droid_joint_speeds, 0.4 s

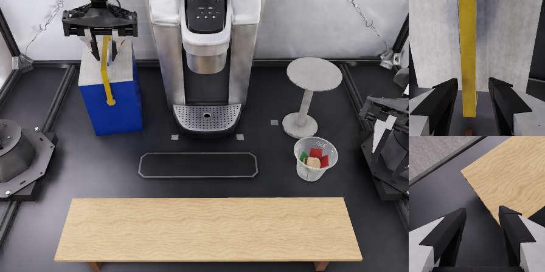R joints 20 -53 59 32 50 -47, -149 -291 215, -58 39 -71, 57 82 -1, 29. L joints 33 -9 18 3 87 -66, 160 227 220, -3 11 -99, 16 -98 -12, 28. Camera -497 0 668, 68 1 -74, 0 -100 -1

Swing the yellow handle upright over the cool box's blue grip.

[0.00, 0.00, 0.00, 0.00, 0.00, 0.00, 0.51, -0.32, -0.36, 0.00, -0.03, 0.36, -0.32, 0.55]
